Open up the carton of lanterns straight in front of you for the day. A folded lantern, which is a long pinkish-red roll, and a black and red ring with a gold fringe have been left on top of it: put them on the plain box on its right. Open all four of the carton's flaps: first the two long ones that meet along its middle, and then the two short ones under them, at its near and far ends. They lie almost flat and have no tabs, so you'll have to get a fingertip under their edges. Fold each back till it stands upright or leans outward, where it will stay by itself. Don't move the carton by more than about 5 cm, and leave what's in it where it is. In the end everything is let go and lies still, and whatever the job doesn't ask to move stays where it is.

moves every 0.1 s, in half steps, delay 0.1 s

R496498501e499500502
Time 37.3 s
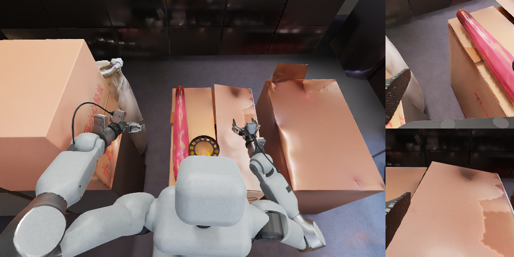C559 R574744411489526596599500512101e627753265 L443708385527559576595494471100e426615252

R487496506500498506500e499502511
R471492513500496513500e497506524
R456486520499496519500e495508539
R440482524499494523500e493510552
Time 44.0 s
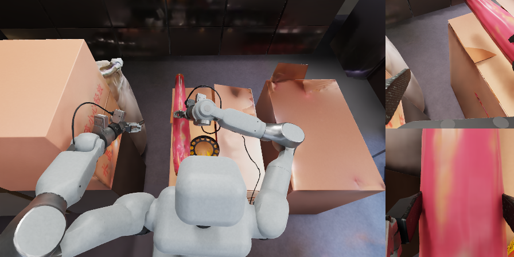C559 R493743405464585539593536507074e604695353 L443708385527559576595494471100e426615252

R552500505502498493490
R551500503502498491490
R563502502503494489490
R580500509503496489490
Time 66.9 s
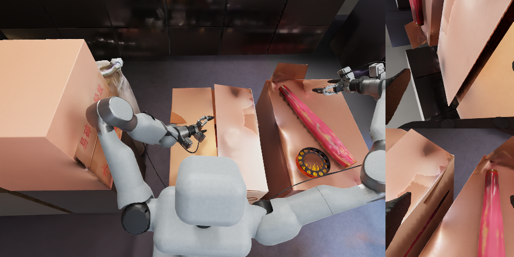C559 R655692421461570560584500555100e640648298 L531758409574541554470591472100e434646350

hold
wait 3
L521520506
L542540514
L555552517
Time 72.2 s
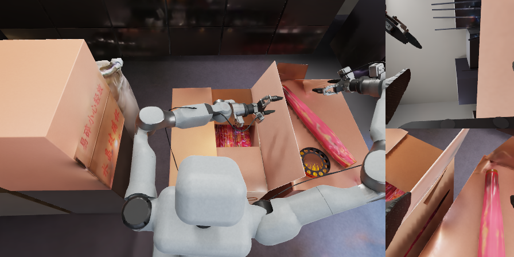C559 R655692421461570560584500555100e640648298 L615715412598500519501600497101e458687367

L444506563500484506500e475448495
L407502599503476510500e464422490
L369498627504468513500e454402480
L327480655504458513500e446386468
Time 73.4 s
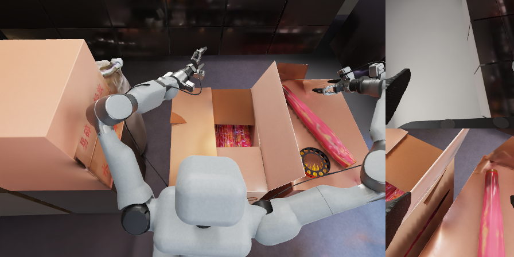C559 R655692421461570560584500555100e640648298 L519694476556503583497600499101e435641347

L292418544510460493500e465456446
L317426518509466495500e470464450
L303430505508462491500e473462445
L288416503512460490500e468466443
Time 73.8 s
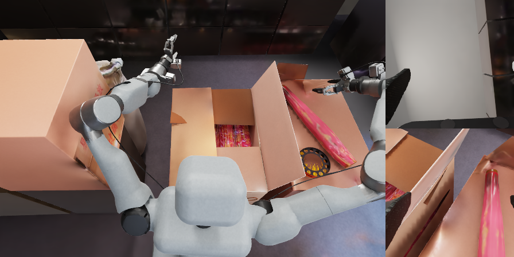C559 R655692421461570560584500555100e640648298 L478679483530496595502600504101e430632337

L373454494507476494500e481480466
L453484495501490498500e493492485
L489496497
hold
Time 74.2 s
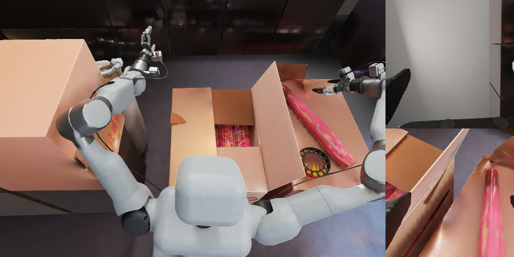C559 R655692421461570560584500555100e640648298 L455671483515491598505600508101e426628331

hold
hold
hold
hold
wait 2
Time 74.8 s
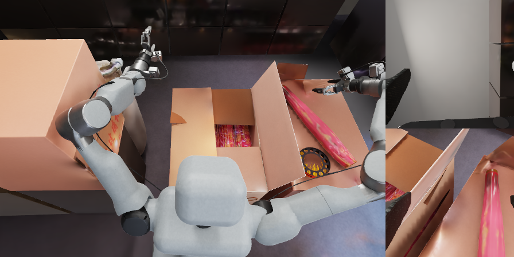C559 R655692421461570560584500555100e639648298 L455670483515491598505600508101e426628330

R483506507499496496500e495494506
R442528522497486490500e484482517
R380562538496470480500e467468535
R326602540494456475500e450456550
R284638524491448478500e436452563
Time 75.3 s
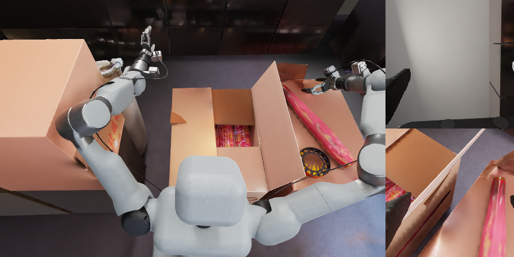C559 R640698428461574555575491565100e635644303 L455670483515491598505600508101e426628330

R264670494488446483500e422452574
R260692458486448488500e412456577
R273698418484454494500e406464576
R297688388482462501500e405474573
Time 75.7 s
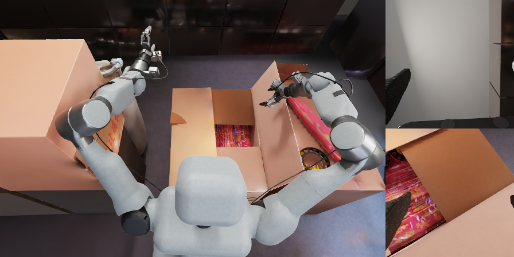C559 R594729428453580537546487588100e620635316 L455670483515491598505600508101e426628330

R337666374481472506500e410484563
R375634377483482507500e422490553
R415596398487490504500e438494537
R452558431490496503500e461496522
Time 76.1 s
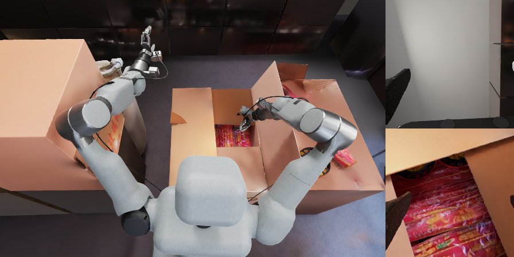C559 R563757408444581521531497595100e603632328 L455670483515491598505600508101e426628330

R480524468e484500509
R497508489
hold
hold
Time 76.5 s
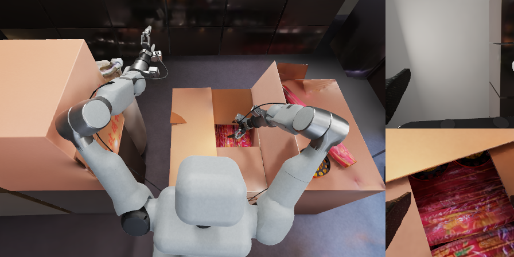C559 R559763402443580518530500595100e599632330 L455670483515491598505600508101e426628330

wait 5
R490528503500500500460
R481556508500500500460
R472574504498498501460e514550540
R482546503498498501460e523536520
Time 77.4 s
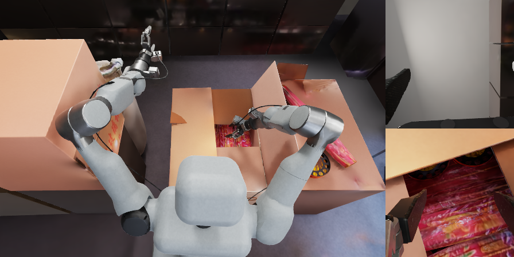C559 R557770403444581518530499596066e599635334 L455670483515491598505600508101e426628330

R477540507499500502460
R471552515502500499460
R463568509500500500467
R476542503498500501480e504534522
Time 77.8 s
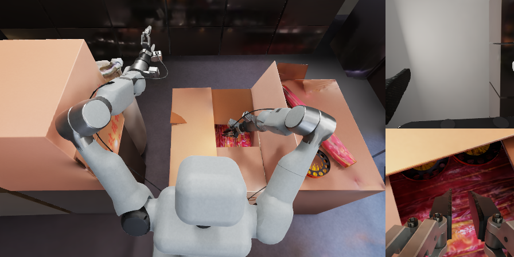C559 R552780404444581518529499596013e600643340 L455670483515491598505600508101e426628330

R475540508499500502494e504536522
R465546517
R457562511
R471538507
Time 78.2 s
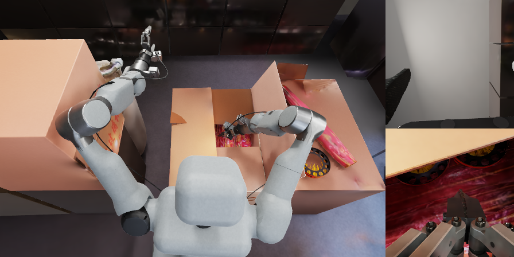C559 R546789406444581518530500596000e598650345 L455670483515491598505600508101e426628330

R474538510
R467548516e497548524
R455562511e494560527
R471538509
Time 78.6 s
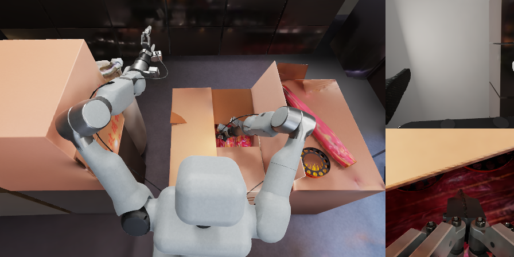C559 R540798408444581517529500596000e596657350 L455670483515491598505600508101e426628330

R489466505
R499404504
R498372507
R496374501504500505500e535424443
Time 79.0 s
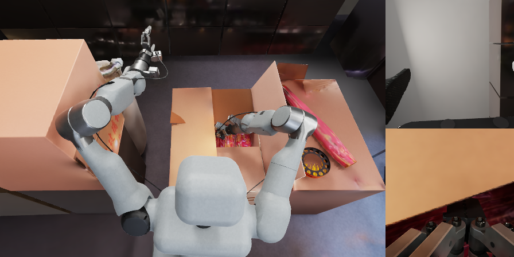C559 R537791408444581517529501596000e597654347 L455670483515491598505600508101e426628330

R489374499506500513500e545440441
R482372497506498519500
R469376495506498521500
R459376496508498520500
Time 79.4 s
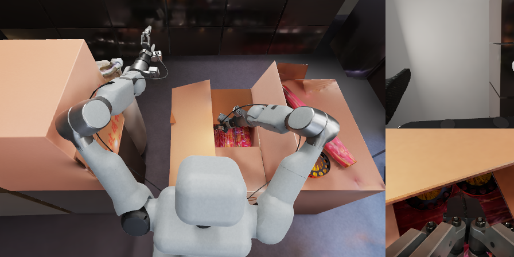C559 R536767408437576518529501596000e603642337 L455670483515491598505600508101e426628330

R444380494508498520500
R437384492506498521500
R426396489506498521500
R417402488506496521500
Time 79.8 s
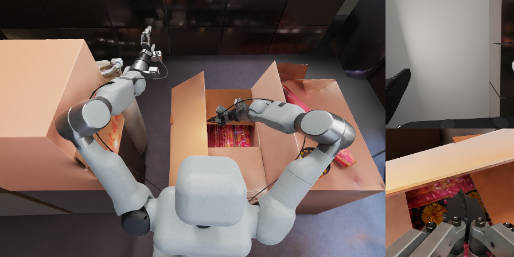C559 R525745407428566522529500596000e607635329 L455670483515491598505600508101e426628330

R404414487506496521500
R397424485506496519500
R404446485507496517500
R414462484507496515500
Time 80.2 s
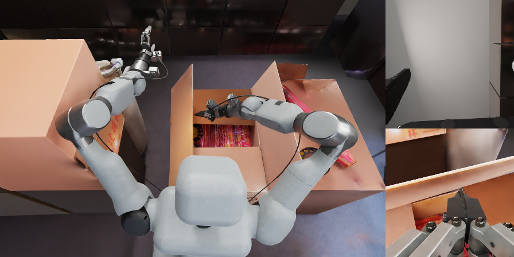C559 R507730406420555524528499596000e606633327 L455670483515491598505600508101e426628330

R422474484502496514500
R445486485500496508500
R443494484500496508500
R431496485501498510500
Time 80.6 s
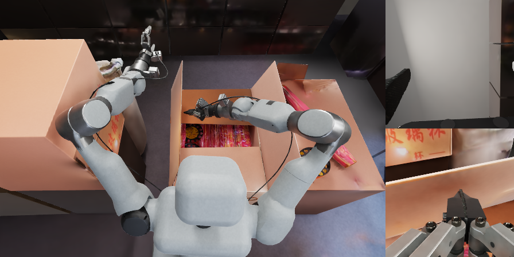C559 R494725405416548525527499596000e603633330 L455670483515491598505600508101e426628330

R420500484502496512500
R445502485500496508500
R446510487500496508500
R434514491503498510500
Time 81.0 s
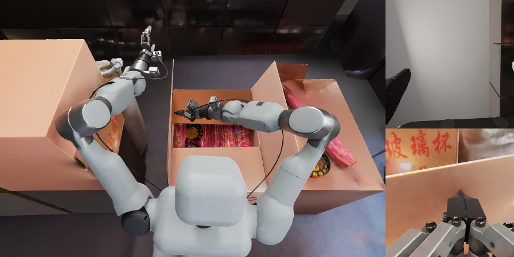C559 R482724404412541524526499597000e598636335 L455670483515491598505600508101e426628330

R423520488502498512500
R448516488500498508500
R450524488500498506500
R441528491503498510500e486554542
